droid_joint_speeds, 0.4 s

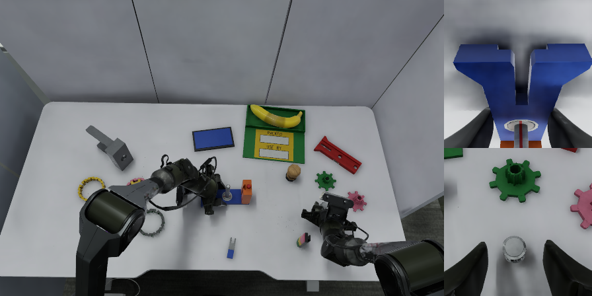R joints 19 101 -17 41 -36 -12, 303 -289 37, 68 -17 -72, -23 -97 1, 46. L joints -27 122 -70 -50 35 -79, 337 20 19, 3 -52 -86, 100 4 1, 46. Camera 17 27 952, 46 0 -89, 3 -100 2

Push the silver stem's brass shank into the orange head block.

[-0.02, 0.04, -0.01, -0.05, -0.02, 0.04, 1.00, 0.00, 0.00, 0.00, 0.00, 0.00, 0.00, 1.00]
